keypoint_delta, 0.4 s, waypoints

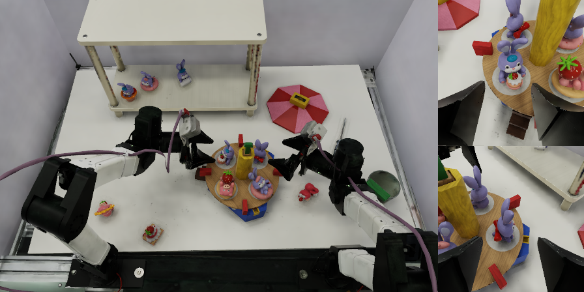R 162 789 471, -81 13 57, 58 -1 82, 69. L -32 806 489, 97 21 13, 13 1 -99, 59. Camera 942, -1 85 53, 100 1 0

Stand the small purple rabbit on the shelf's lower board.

R491513492499496505509500509 L500500500500501495499501504
